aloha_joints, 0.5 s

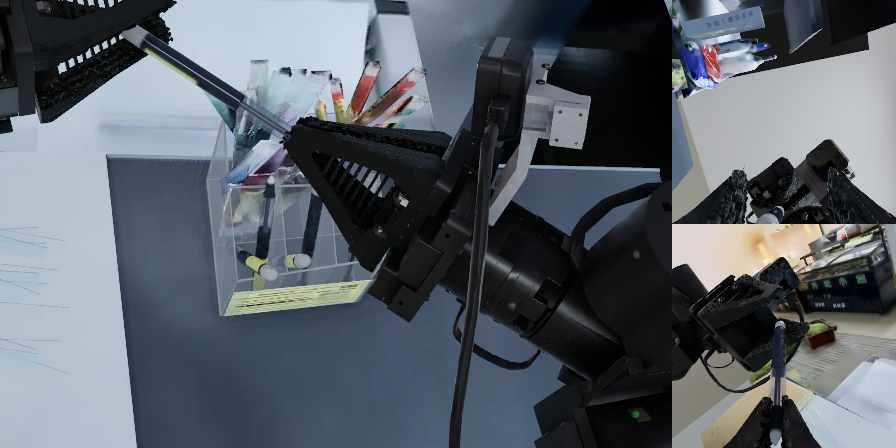R joints 7 57 25 35 -48 28, 285 -149 279, 58 82 3, 74 -51 -44, 7. L joints -33 104 64 47 44 -84, 354 -66 293, 20 -98 7, -19 4 98, 40. Camera -8 -2 717, 47 -29 -83, -14 -96 26
[-0.583, 1.816, 1.109, 0.813, 0.771, -1.460, 0.42, 0.127, 0.991, 0.429, 0.619, -0.842, 0.494, 0.08]

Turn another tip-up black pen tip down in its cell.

[-0.578, 1.829, 1.104, 0.830, 0.774, -1.488, 0.42, 0.127, 0.991, 0.429, 0.619, -0.842, 0.494, 0.00]
